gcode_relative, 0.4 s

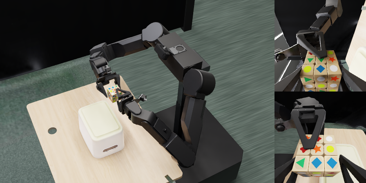R 478 -13 288, -1 91 -42, 100 1 0, 73. L 462 8 288, 10 -99 0, 1 0 -100, 57. Base. Camera 1050 1300 1799, -33 -61 -73, -88 48 0

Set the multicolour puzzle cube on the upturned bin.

T1 G91 G1 X-11.2 Y-33.3 Z5.6 A4.9 B-3.3 C2.3 S78.1
T2 G91 G1 X-3.0 Y-1.7 Z-3.8 A0.5 B2.2 C-0.6 S42.3
M100 (base) 0.0 0.0 0.1
